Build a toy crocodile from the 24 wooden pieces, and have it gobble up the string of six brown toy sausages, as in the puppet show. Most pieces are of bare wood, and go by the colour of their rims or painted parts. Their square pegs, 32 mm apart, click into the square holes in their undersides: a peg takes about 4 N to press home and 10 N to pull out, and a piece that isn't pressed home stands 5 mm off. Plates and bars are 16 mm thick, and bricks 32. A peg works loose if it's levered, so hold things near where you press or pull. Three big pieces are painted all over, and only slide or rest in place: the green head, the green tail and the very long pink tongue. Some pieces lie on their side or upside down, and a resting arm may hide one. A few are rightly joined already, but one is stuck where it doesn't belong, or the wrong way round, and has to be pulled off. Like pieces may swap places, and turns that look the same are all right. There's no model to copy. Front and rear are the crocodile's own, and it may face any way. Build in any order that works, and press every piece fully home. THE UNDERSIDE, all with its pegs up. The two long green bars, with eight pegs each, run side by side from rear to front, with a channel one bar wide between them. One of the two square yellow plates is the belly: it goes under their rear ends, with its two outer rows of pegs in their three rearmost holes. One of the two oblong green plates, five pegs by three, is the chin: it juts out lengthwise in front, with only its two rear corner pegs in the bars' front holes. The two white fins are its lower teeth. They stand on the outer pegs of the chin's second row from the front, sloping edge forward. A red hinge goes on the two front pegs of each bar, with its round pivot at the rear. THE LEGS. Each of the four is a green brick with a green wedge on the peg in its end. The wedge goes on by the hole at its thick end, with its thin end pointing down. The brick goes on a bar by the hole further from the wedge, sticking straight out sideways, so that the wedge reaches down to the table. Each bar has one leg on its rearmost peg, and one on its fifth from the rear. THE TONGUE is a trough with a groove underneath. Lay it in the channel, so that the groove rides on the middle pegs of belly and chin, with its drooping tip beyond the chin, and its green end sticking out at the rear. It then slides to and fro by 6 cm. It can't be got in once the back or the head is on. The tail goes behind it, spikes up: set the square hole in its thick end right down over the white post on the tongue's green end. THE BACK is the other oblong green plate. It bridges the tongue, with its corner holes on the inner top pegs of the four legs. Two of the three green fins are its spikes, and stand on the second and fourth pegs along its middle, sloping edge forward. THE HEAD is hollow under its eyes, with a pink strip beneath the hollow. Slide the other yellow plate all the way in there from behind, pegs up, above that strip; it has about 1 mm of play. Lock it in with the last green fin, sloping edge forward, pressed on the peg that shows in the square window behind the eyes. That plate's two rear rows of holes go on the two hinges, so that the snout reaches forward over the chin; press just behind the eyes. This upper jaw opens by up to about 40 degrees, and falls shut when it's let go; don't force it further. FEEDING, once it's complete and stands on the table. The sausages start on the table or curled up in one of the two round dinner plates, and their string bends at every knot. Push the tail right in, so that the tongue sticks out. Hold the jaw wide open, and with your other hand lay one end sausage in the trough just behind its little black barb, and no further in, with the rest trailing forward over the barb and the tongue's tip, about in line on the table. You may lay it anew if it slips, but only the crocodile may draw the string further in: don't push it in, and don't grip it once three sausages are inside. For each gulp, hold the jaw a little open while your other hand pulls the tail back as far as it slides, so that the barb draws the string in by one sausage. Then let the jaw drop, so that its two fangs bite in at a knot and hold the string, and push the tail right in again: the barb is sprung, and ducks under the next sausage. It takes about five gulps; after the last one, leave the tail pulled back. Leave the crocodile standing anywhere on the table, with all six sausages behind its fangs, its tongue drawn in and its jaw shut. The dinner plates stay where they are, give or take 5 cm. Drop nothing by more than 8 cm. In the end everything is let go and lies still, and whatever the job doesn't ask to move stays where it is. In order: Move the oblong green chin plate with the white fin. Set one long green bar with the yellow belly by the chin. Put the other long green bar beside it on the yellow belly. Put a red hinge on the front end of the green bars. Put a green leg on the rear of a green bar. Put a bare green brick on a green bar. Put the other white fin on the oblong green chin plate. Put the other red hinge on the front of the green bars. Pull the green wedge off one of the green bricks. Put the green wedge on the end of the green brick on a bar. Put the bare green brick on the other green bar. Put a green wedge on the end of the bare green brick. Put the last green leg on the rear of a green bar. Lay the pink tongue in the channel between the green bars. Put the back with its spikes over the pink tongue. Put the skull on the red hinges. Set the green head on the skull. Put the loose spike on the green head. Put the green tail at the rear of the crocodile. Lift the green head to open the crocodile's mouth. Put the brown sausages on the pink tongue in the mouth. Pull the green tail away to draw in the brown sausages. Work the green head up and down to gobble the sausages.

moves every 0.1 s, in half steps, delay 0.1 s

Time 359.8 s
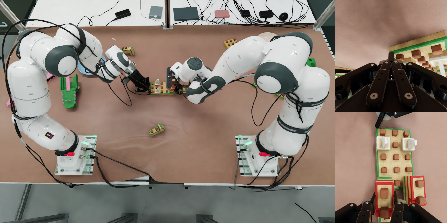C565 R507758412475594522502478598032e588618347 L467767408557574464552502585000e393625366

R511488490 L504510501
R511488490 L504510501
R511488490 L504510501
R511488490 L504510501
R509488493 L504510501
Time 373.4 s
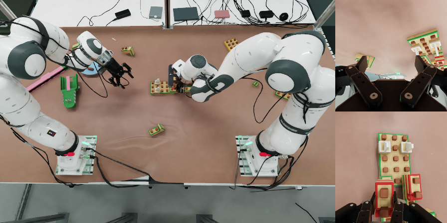C565 R508751411473594523503477597032e594614345 L438743410557574464552501586088e376610351

R496502503
hold
hold
hold
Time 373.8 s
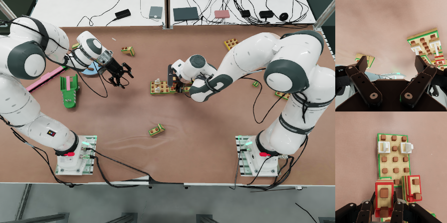C565 R508752411473594523503477597032e593615346 L438742410557574464552501586088e376610350

hold
L531508504
L560518508500500498500
L576522509
L593532517
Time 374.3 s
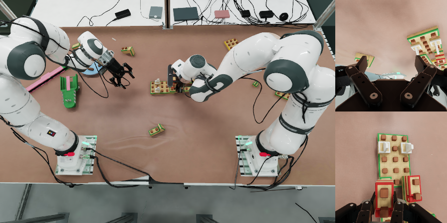C565 R508752411473594523503477597032e593615346 L442742409558574465552500585088e377611351

L598540522498498498500
L597546527
L575542528494498499500
L566540527494496501500
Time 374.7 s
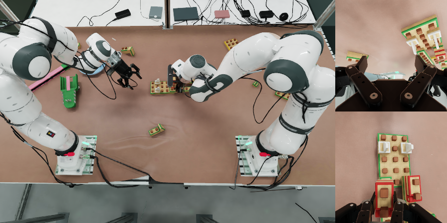C565 R508752411473594523503477597032e593615346 L453745409558573465553498585088e380612353

L559536528494496501500
L558532524494496501500
L555528520494496501500
L551528519494494501500
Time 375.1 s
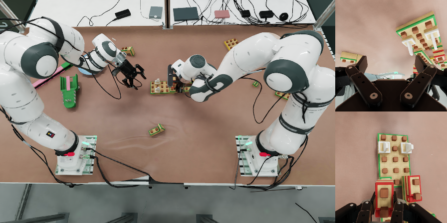C565 R508752411473594523503477597032e593615346 L458747410559573464554498584088e383615356

L547526520496494501500
L543526518496494501500
L543526516496496501500
L543526516494496501500
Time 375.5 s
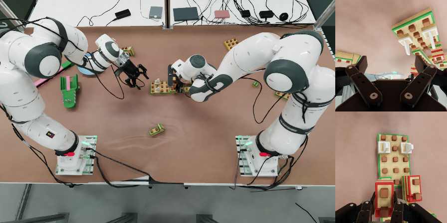C565 R508752411473594523503477597032e593615346 L462748411559572464553498584088e385616358

L539526517494496501500
L533524516494494501500
L528524514494494503500
L526522514496494503500
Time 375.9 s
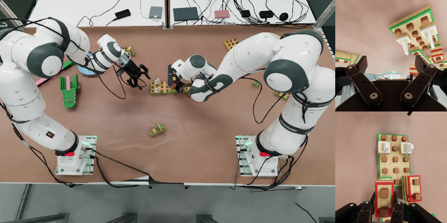C565 R508752411473594523503477597032e593615346 L463749411559572464553498584088e386617359

L524520513496496503500
L524520513496496501500
L522518511
L516516510
